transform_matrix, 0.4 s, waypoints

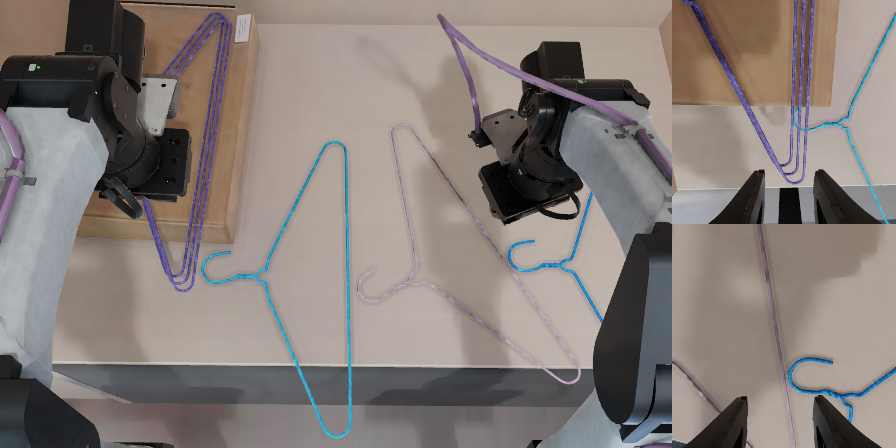R 345 -202 112, 7 2 -100, 38 -92 1, 33. L 319 211 217, 20 0 -98, -3 -100 -1, 25. Camera 18 15 836, 38 0 -93, 1 -100 0
right matrix: 0.922 0.380 0.069 0.345 0.380 -0.925 0.021 -0.202 0.072 0.007 -0.997 0.112; gripper: 0.033
left matrix: 0.979 -0.035 0.199 0.319 -0.035 -0.999 0.000 0.211 0.198 -0.007 -0.980 0.217; gripper: 0.025

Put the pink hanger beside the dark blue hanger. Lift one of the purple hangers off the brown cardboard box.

right matrix: 0.867 0.498 -0.015 0.367 0.498 -0.867 -0.007 -0.187 -0.016 -0.001 -1.000 0.036; gripper: 0.032
left matrix: 0.997 -0.038 0.063 0.339 -0.039 -0.999 0.008 0.193 0.063 -0.010 -0.998 0.160; gripper: 0.024
